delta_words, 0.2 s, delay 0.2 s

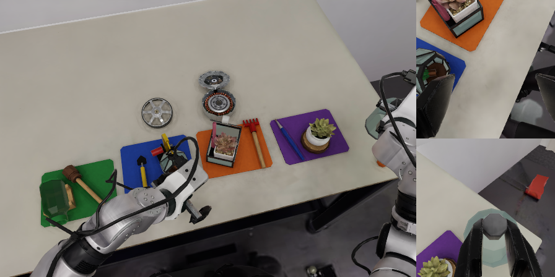R 398 499 352, 53 38 76, 82 -2 -57, 22. L -29 607 203, 46 78 42, 64 4 -77, 82. Camera 712, 0 88 48, 100 0 0

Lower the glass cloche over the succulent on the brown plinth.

R left 58 up 14 away 30 tipnear 2 cw 9 tipleft 1 close 22 L tipaway 0 open 1
